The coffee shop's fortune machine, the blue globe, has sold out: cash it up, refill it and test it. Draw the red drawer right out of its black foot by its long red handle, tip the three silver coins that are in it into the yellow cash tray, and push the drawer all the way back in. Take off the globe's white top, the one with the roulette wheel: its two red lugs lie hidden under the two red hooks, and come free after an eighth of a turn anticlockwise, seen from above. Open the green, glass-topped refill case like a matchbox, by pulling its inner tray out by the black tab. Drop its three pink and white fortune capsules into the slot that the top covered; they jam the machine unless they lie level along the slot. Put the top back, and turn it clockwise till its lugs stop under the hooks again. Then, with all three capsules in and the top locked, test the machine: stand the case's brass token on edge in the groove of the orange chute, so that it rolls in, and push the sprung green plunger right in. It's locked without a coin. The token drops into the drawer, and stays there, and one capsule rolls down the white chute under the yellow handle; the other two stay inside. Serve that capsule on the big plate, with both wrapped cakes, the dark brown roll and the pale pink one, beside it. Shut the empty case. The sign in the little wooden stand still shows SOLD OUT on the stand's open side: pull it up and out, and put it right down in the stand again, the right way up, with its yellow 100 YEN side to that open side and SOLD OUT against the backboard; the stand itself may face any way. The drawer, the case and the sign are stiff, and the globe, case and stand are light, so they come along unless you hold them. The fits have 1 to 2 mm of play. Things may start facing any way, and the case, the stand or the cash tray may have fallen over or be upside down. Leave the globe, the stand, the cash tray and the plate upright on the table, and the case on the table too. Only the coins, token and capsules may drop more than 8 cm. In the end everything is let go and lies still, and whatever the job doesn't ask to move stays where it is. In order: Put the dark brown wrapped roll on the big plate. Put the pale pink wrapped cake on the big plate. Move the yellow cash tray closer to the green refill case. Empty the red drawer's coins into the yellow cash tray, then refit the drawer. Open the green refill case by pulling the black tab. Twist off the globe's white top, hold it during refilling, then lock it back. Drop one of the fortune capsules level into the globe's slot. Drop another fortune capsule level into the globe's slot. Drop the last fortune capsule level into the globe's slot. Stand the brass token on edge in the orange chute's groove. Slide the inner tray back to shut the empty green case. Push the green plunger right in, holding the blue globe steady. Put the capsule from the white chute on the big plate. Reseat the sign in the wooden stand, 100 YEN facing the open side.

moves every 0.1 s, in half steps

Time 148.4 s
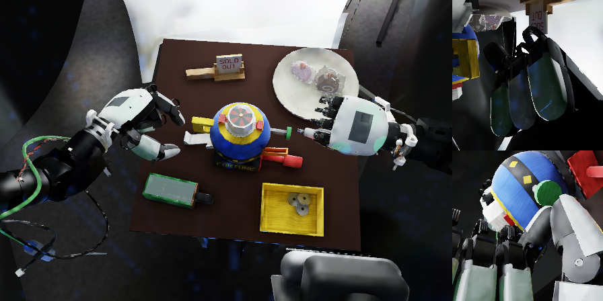C569 R541666320443578476582555484000 L473668321593534488512500599043

R501520502497504503500
R502520499496502501500
R502520499494502502500
R501514502
R501510502
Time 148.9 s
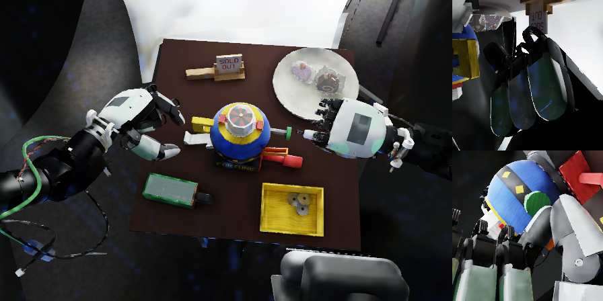C569 R541669320440576475580556480000 L473668321593534488512500599043

R500504500
hold
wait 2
L518492513
L535486528502502499500
L548484528
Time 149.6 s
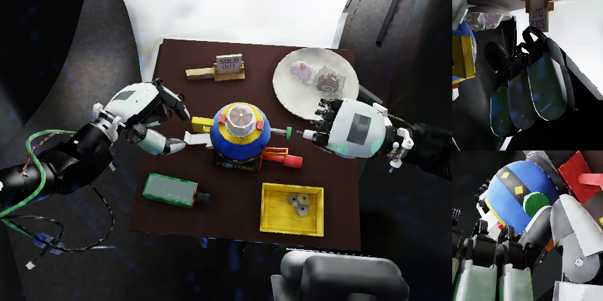C569 R541670320440576475580556480000 L477667324593535488513500599043

L548490521500504497500
L546500506
L540506499
L526506494499500498460
L513502494499502498460
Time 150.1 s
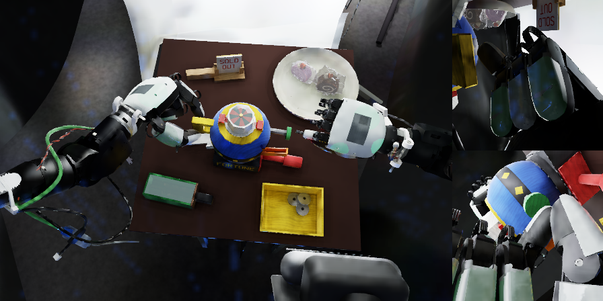C569 R541670320440576475580556480000 L484667326593535487514500599020

L507500497499502498474
L503500497499500498491
L502498499499500498491
L502498499500500500491
R485502504 L503498500
R469502507
